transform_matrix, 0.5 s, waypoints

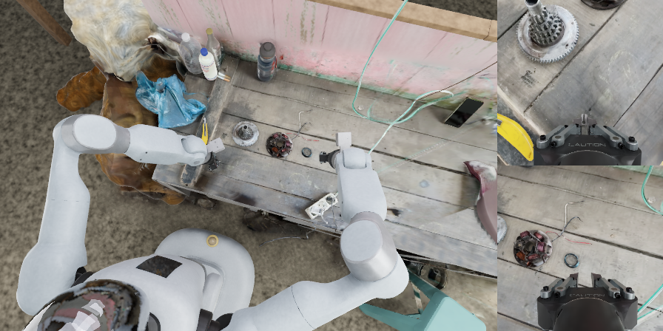R 610 -366 151, 32 11 -94, 32 -95 0, 24. L 485 46 11, 14 -16 -98, -75 -67 0, 10. Camera 240 -172 1246, 21 7 -97, 30 -95 0
right matrix: 0.891 0.320 0.322 0.610 0.300 -0.947 0.111 -0.366 0.340 -0.002 -0.940 0.151; gripper: 0.024
left matrix: 0.650 -0.746 0.145 0.485 -0.730 -0.666 -0.156 0.046 0.213 -0.004 -0.977 0.011; gripper: 0.010

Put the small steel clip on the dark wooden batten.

right matrix: 0.890 0.322 0.322 0.610 0.302 -0.947 0.110 -0.366 0.341 -0.001 -0.940 0.151
left matrix: 0.650 -0.746 0.145 0.484 -0.730 -0.666 -0.156 0.048 0.213 -0.004 -0.977 0.043; gripper: 0.000
